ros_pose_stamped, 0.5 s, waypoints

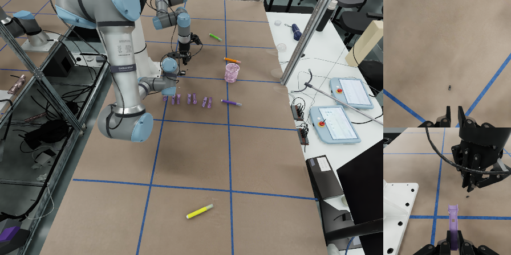R 252 -76 83, 1 64 -76, 100 -2 -1, 16. L 297 53 79, 0 0 -100, 56 -83 0, 17. Camera 419 -1125 1005, -3 56 -83, 100 7 1
right_pose: {position: {x: 0.2523, y: -0.0756, z: 0.0828}, orientation: {x: -0.671, y: -0.657, z: -0.243, w: 0.242}}
right_gripper: {position: 0.0155}
left_pose: {position: {x: 0.2972, y: 0.0525, z: 0.0794}, orientation: {x: -0.956, y: -0.293, z: -0.002, w: 0.001}}
left_gripper: {position: 0.0168}

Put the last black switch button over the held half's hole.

right_pose: {position: {x: 0.2524, y: -0.0758, z: 0.0830}, orientation: {x: -0.671, y: -0.657, z: -0.243, w: 0.242}}
right_gripper: {position: 0.0000}
left_pose: {position: {x: 0.3040, y: 0.0668, z: 0.0687}, orientation: {x: -0.973, y: -0.231, z: -0.002, w: 0.002}}
left_gripper: {position: 0.0166}
